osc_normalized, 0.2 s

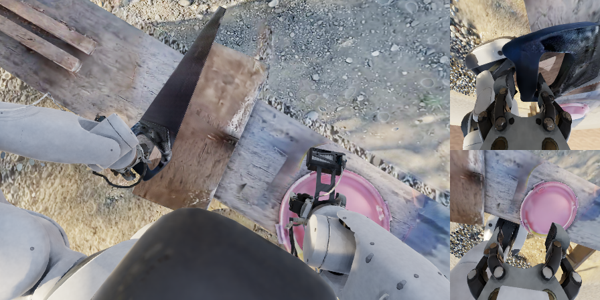R 329 -110 238, 32 13 -94, 37 -93 0, 90. L 194 295 87, 0 0 -100, 96 -29 0, 40. Camera 190 25 1026, 16 10 -98, 54 -84 0

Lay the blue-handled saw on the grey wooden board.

[0.000, 0.000, 0.000, 0.000, 0.000, 0.000, -0.50, -0.055, -0.339, -0.001, 0.013, -0.008, 0.100, 1.00]
